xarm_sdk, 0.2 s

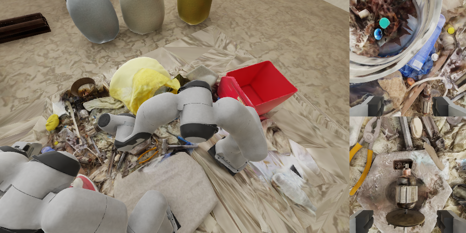R 464 174 178, 5 -12 -99, 92 39 0, 72. L 583 649 236, -2 -2 -100, 72 -69 0, 52. Camera 35 117 1051, 35 -27 -90, -61 -79 0
right.set_servo_cartesian([463.9, 174.0, 178.1, -179.8, 7.4, 113.2])
right.set_gripper_position(780)
left.set_servo_cartesian([583.3, 648.7, 236.2, -179.8, 1.8, 46.5])
left.set_gripper_position(563)

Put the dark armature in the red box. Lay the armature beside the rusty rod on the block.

right.set_servo_cartesian([464.0, 174.0, 178.0, -179.8, 7.4, 113.2])
right.set_gripper_position(797)
left.set_servo_cartesian([575.6, 608.8, 216.4, -175.7, 0.8, 46.1])
left.set_gripper_position(630)
